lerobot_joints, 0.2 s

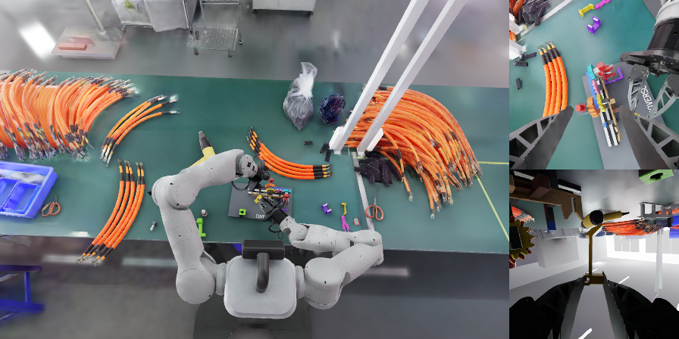R joints -36 -37 -20 -106 -126 35 23, 418 -3 151, 71 70 -5, -69 71 10, 25. L joints -38 -72 53 -92 -70 1 -34, 464 -28 256, 13 -48 -87, -90 31 -31, 59. Camera -104 26 1395, 48 0 -88, 3 -100 1
{"right_j1.pos": -36.3, "right_j2.pos": -36.9, "right_j3.pos": -19.7, "right_j4.pos": -106.5, "right_j5.pos": -125.6, "right_j6.pos": 35.3, "right_j7.pos": 23.4, "right_grip.pos": 30, "left_j1.pos": -38.1, "left_j2.pos": -71.6, "left_j3.pos": 52.7, "left_j4.pos": -92.4, "left_j5.pos": -70.4, "left_j6.pos": 0.6, "left_j7.pos": -34.2, "left_grip.pos": 71}

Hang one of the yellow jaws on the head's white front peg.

{"right_j1.pos": -47.7, "right_j2.pos": -37.9, "right_j3.pos": -11.5, "right_j4.pos": -107.9, "right_j5.pos": -124.9, "right_j6.pos": 39.4, "right_j7.pos": 33.3, "right_grip.pos": 0, "left_j1.pos": -38.1, "left_j2.pos": -71.6, "left_j3.pos": 52.7, "left_j4.pos": -92.4, "left_j5.pos": -70.4, "left_j6.pos": 0.6, "left_j7.pos": -34.2, "left_grip.pos": 72}
